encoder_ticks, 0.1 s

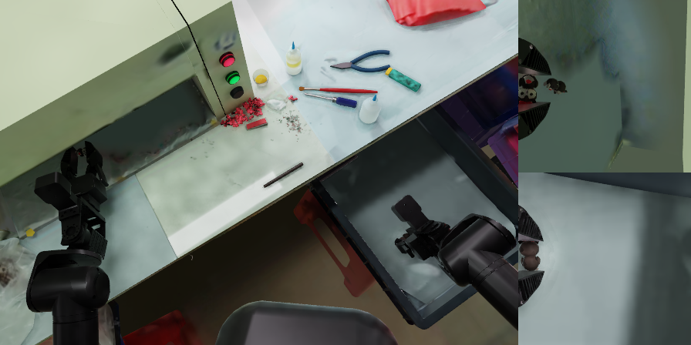R joints -4 -46 38 -100 -26 57 12, 300 -283 -262, 17 15 -97, 65 -76 0, 31. L joints 24 24 22 -121 35 25 15, 455 481 44, 91 30 -30, 32 -95 0, 30. Camera 147 -4 878, 29 10 -95, 1 -100 -10
2005,1521,2484,913,1756,2694,2183,31,2324,2323,2303,667,2450,2335,2222,30

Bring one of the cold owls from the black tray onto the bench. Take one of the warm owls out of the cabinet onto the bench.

2034,1481,2444,831,1723,2735,2168,0,2391,2304,2333,596,2461,2341,2230,0
